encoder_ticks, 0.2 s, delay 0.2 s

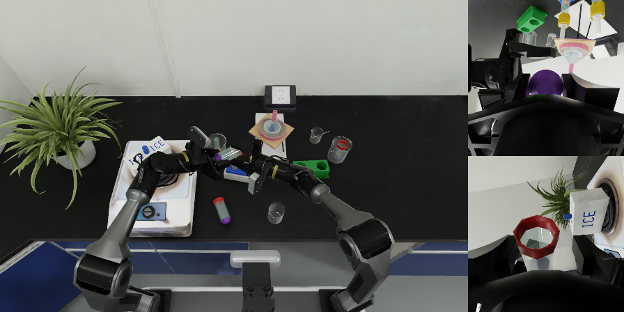R joints 23 102 -68 -61 -49 -29, 391 29 287, 43 90 -1, -16 7 -99, 62. L joints -15 87 -79 -48 49 53, 362 69 301, 46 -71 -53, 79 60 -12, 38. Camera -117 17 998, 57 1 -82, 0 -100 -2
2310,3207,1278,1348,1488,1717,62,1875,3035,1149,1498,2608,2654,38

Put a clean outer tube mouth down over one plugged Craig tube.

2316,3199,1268,1357,1489,1708,20,1877,3036,1148,1496,2610,2655,0
